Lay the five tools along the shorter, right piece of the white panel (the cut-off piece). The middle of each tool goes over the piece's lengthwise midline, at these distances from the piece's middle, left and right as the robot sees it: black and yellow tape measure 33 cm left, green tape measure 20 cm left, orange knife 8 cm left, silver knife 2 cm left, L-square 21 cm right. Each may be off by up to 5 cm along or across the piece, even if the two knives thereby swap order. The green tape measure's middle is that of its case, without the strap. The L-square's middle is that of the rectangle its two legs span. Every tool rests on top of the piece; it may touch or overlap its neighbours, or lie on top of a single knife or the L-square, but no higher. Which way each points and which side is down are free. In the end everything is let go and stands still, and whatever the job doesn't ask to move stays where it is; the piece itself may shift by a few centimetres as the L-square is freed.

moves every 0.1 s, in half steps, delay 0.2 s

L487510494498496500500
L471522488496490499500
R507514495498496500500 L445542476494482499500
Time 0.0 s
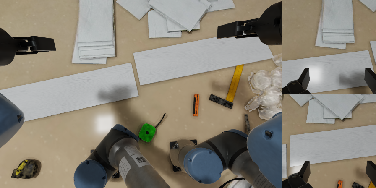C576 R563584314496586551600499509087 L430585303495587549599500511087

R515530492494490499500 L429556470492476499500
R529558482490480499464 L409574455488468496500
R537574479488474498464 L398584447486464496500
R551600469484466498465 L392594436485460494500
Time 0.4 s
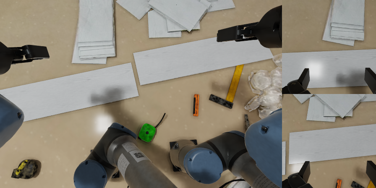C576 R565588313494587548599499515087 L418595297489589544597500524087

R557614466480462495479 L392594432487460494500
R564626460479458493494 L398594423487460494500
R564628460479458491500 L400594419487460494500
R566630461481458491500 L409596413487460492500
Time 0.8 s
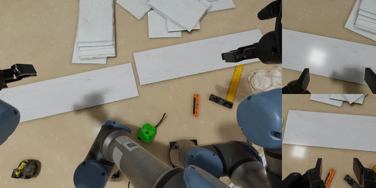C576 R575608307487592536593499537052 L399611285483593532588500548087

R564630460481456489500 L412594409487460490500
R566630461482456487500 L419594402488460488500
R566628461482456487500 L423592398489460488500
R568628461484458486500 L433592390489460488500
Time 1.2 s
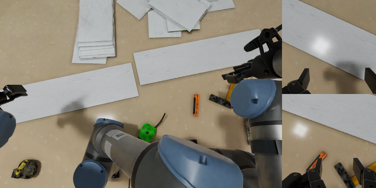C576 R586631299485597520579499561052 L383628269482596520574500568087

R566628461484458486500 L437590386491460489500
R566626461486458482500 L446588379490460486500
R564622462486458482500 L452586378492460487500
R555604467490464484500 L461582371492460487500
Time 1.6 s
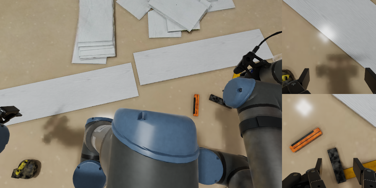C576 R599654293491599507560500580052 L371645249485598510554500584087

R546588472491470489500 L466582370494460487500
R533560480495480491500 L474576367496462485500
R524544485497486494500 L480574370496462485500
R511520493499494496500 L488560385498468488500
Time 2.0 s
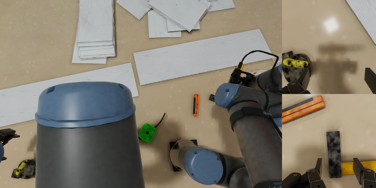C576 R607671287499600501543500590052 L365659226492600503532500595087

R505510497 L491552402497472490500
L496534431499480494500
L499526449499486494500
L499512476498492498500
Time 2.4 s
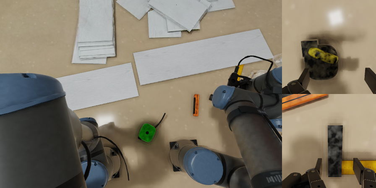C576 R609673287500600500541500591052 L363669207499600501514499599087

L500506488
hold
hold
hold
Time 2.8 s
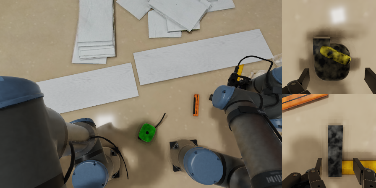C576 R609673287500600500541500591052 L363671204500600500511500599087

R500516498 L503514496
R500532498 L507530493
R503556496 L509548491500502500500
R503566496500502502500 L509556491
R503560496 L505554495
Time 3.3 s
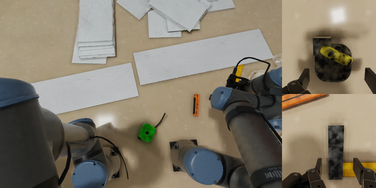C576 R609678286500600500541500591052 L364675203500600500511500599087

R500544498 L503550496
R500528500 L500544500
R500524500 L502546500
R500514500 L500540500
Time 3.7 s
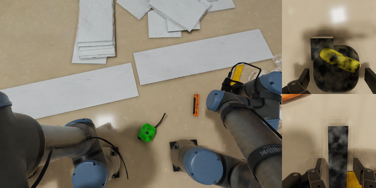C576 R609687286500600500542500591052 L365684203500600500512500599087

R500506500 L500536500
R500500500500500500460 L500512500
R500498500500500500460 L500494500
R500498500500500500460 L500476500500500500460
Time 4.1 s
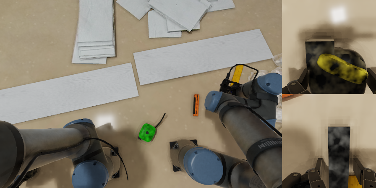C576 R609689286500600500542500591051 L365690203500600500512500599087

R500498500500500500463 L496472499500500500460
R492486485496500501468 L498468500500500500460
R484472468491500505468 L496466497500500500460
R477472450492500503468 L498458498500500502460
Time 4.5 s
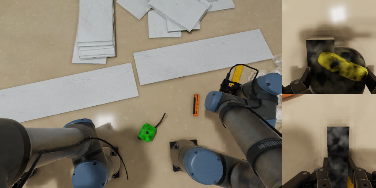C576 R609689285499600499542501591032 L365686203501600500512500599082

R475484448 L496452497500500502460
R472496442 L496442499
R474498442 L496436499
R475490446 L498444500
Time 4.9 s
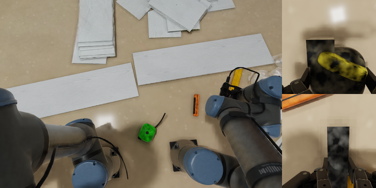C576 R604685276498600495542505591032 L365678203501600500512500599082

R478482453 L498456500
R484454468504500501490 L496478499
R491434481506500499490 L496488499
R497432495508500497490
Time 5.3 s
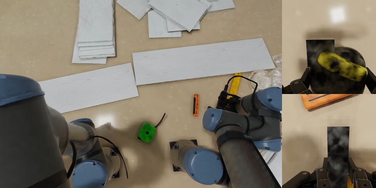C576 R600682267498600496542505591032 L365670203500600500512500599082

R500446500506500497490
R502474502
R502486502
hold
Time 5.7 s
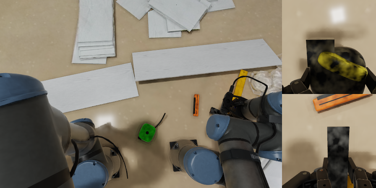C576 R600672266499600500542500591032 L365670203500600500512500599082

hold
hold
hold
hold
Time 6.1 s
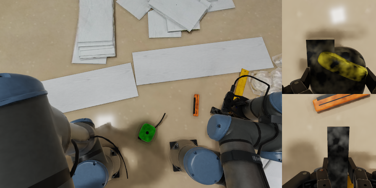C576 R600672266500600500542500591032 L365670203500600500512500599082

R501500518 L508500515500504500490
R503500539 L516500530500508500490
R506500576 L536502560500514500490
R509500596 L548502577500518498490
R513502625500520500490 L564500606500526498490
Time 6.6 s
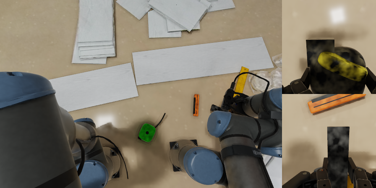C576 R601671272500600500542500591032 L367670207500600500516500599082

R513502639500540500490 L572500617500528498490
R513502649500560500490 L583500627500532500490
R512502647500566500490 L585500627500530500490
R514502645500570498490 L589500628500532500490
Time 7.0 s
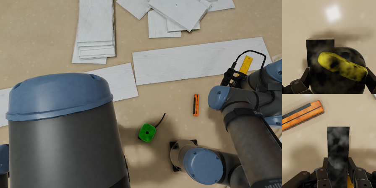C576 R603671296500600500559500581032 L379670227500600500532500595082

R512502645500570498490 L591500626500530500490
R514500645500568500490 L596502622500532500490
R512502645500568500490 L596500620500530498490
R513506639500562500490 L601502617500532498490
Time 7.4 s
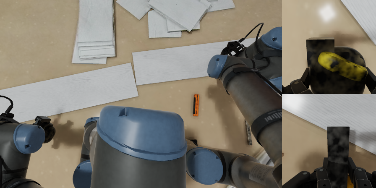C576 R606671322501600500588499548032 L395669250500600500550500587082

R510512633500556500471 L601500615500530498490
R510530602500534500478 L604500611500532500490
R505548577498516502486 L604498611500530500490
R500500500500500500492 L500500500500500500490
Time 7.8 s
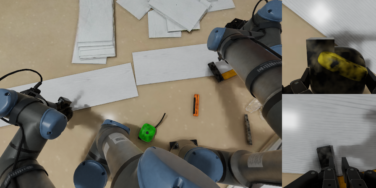C576 R608673347501600501599499515009 L413669271500600500566499575082

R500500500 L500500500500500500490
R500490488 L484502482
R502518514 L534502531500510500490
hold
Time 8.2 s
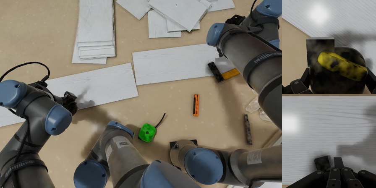C576 R608675349501600501599499515000 L418669277500600501570499571082

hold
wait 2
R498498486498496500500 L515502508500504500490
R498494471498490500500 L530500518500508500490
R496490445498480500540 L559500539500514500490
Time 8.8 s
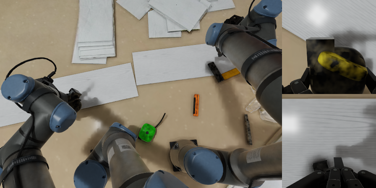C576 R608675349501600501599499515000 L418669277500600501570500572082

R494486430500474502540 L574500551498516500490
R493484422500470502540 L599498570498522500490
R492482426500472502539 L612498578500526500490
R494488443500478500528 L625498586500530500490
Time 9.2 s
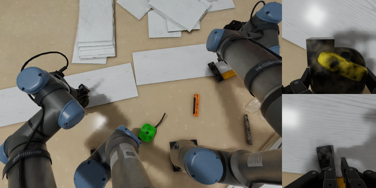C576 R607673337500600500596500529024 L431669285500600500576500564082

R496492457500484500516 L625500586500530500490
R499498480500492500500 L627500588500530500490
R499498492 L627500586500528500490
L627498586500528500490
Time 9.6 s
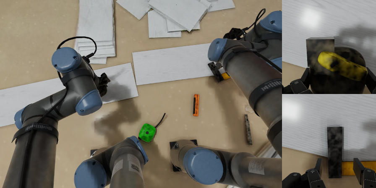C576 R606671329500600500592500540052 L453669300500600500587500549082

L627498586500528500490
L627500586500530500490
L627500588500530500490
L625500586498530500490
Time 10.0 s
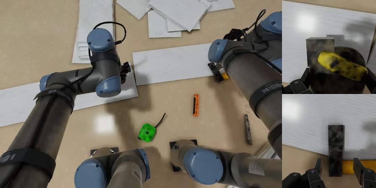C576 R606671329500600500592500540052 L476668316500600500595500533082

L624500584498528500490
L609510572498520500490
L596520564500512500490
L565546541
